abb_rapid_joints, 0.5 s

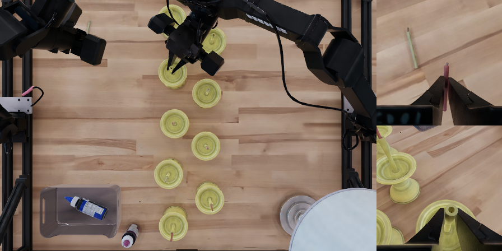R joints -30 140 123 -65 -52 -78, 136 34 112, -64 48 -60, 62 79 -2, 10. L joints 48 81 48 -38 3 -20, 208 260 81, 20 -24 -95, -40 -90 15, 3. Camera -7 -5 852, 0 0 -100, 0 -100 0
T_ROB_R: MoveAbsJ [-30.2,139.7,122.7,-64.8,-52.2,-77.6], vmax, fine, tool0;
T_ROB_R: g_MoveTo 9.6;
T_ROB_L: MoveAbsJ [47.8,80.9,47.9,-38.4,3.1,-20.2], vmax, fine, tool0;
T_ROB_L: g_MoveTo 2.8;

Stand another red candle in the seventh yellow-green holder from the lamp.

T_ROB_R: g_MoveTo 2.3;
T_ROB_L: MoveAbsJ [37.6,73.9,43.4,-29.0,-0.2,-21.7], vmax, fine, tool0;
T_ROB_L: g_MoveTo 0.0;
